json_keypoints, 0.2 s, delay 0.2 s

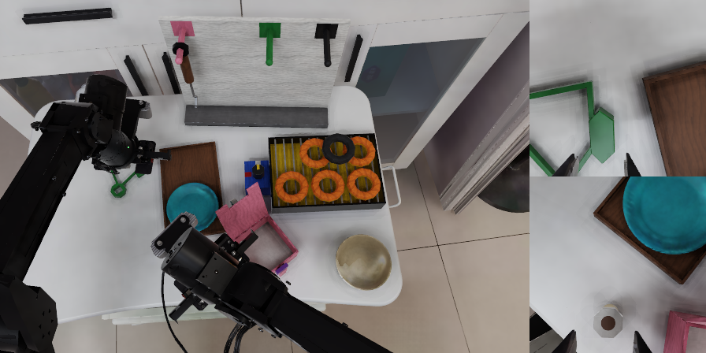R 275 109 79, 31 33 -89, 72 -69 -1, 36. L 477 262 40, 20 -2 -98, -9 -100 0, 32. Camera 158 12 761, 38 0 -93, 1 -100 0
{"right": {"points": [237.8, 70.2, 185.7, 254.8, 128.8, 78.7, 295.0, 90.0, 78.4]}, "left": {"points": [452.7, 264.0, 157.1, 474.5, 236.1, 39.6, 479.2, 287.4, 39.6]}}

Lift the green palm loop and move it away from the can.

{"right": {"points": [237.7, 70.1, 186.0, 254.6, 128.9, 78.9, 295.0, 89.8, 78.6]}, "left": {"points": [457.5, 263.8, 139.5, 479.5, 236.0, 22.1, 484.2, 287.0, 22.0]}}
